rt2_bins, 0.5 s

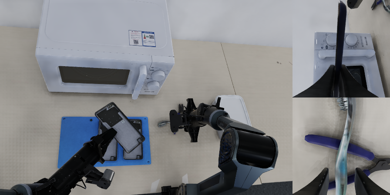R 277 -373 33, 20 -7 -98, 98 1 20, 32. L 186 -63 209, 70 -70 -15, -10 11 -99, 6. Camera -5 -10 867, 41 -22 -88, -8 -98 21

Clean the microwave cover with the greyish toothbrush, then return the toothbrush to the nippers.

0 130 128 121 128 128 128 176 128 128 128 128 128 128 255
